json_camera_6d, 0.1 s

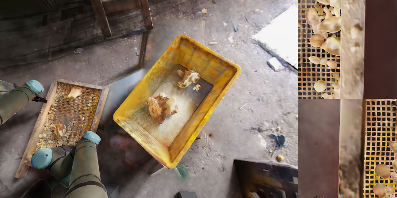R -408 312 852, 5 24 97, -98 -18 10, 60. L -729 11 942, 4 25 97, -98 -19 9, 57. Camera 967, -6 -26 -96
{"right": {"position": [-0.408, 0.312, 0.852], "rotation": [-0.198, 0.954, -0.224, -0.979, -0.181, 0.095], "gripper": 0.060}, "left": {"position": [-0.729, 0.011, 0.942], "rotation": [-0.204, 0.950, -0.237, -0.978, -0.188, 0.090], "gripper": 0.057}}

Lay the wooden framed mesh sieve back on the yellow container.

{"right": {"position": [-0.407, 0.318, 0.869], "rotation": [-0.197, 0.954, -0.225, -0.979, -0.180, 0.095], "gripper": 0.060}, "left": {"position": [-0.728, 0.014, 0.959], "rotation": [-0.203, 0.953, -0.225, -0.978, -0.185, 0.097], "gripper": 0.056}}
